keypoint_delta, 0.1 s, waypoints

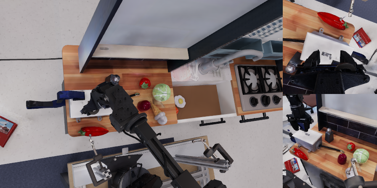R 139 579 84, 1 100 -2, -89 0 -45, 40. Camera 800, 41 89 20, 91 -42 0

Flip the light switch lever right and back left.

R520473503511501507484501500
